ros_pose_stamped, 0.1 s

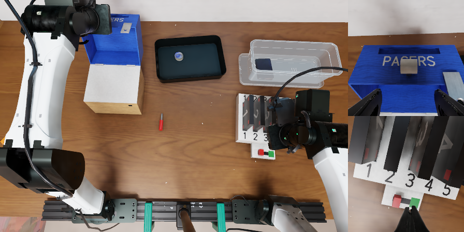R 226 -271 144, 28 -5 -96, 17 -98 10, 1. L 505 240 305, 71 -2 -71, -3 -100 -1, 49. Camera 62 33 786, 32 0 -95, 1 -100 0
right_pose: {position: {x: 0.2262, y: -0.2711, z: 0.1438}, orientation: {x: 0.986, y: 0.089, z: 0.137, w: 0.037}}
right_gripper: {position: 0.0006}
left_pose: {position: {x: 0.5047, y: 0.2400, z: 0.3054}, orientation: {x: 0.924, y: -0.014, z: 0.382, w: 0.003}}
left_gripper: {position: 0.0490}

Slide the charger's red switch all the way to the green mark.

right_pose: {position: {x: 0.1990, y: -0.2581, z: 0.1185}, orientation: {x: 0.965, y: 0.195, z: 0.160, w: 0.063}}
right_gripper: {position: 0.0000}
left_pose: {position: {x: 0.5045, y: 0.2402, z: 0.3052}, orientation: {x: 0.924, y: -0.014, z: 0.381, w: 0.003}}
left_gripper: {position: 0.0500}
